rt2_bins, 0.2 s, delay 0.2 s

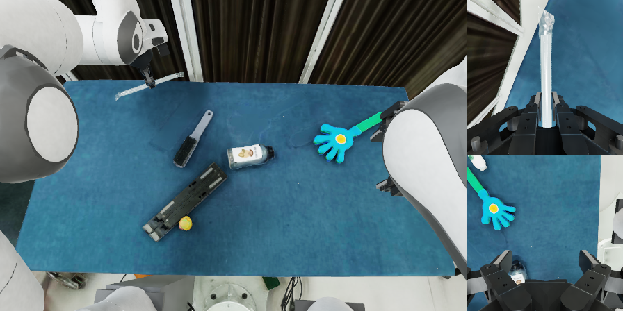R 326 -261 312, -1 1 -100, -100 3 1, 85. L 653 278 67, -1 0 -100, -90 -45 1, 13. Camera 149 1 775, 36 1 -93, 5 -100 1

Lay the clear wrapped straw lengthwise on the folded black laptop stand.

0 128 128 128 128 128 128 0 128 128 128 128 128 128 214
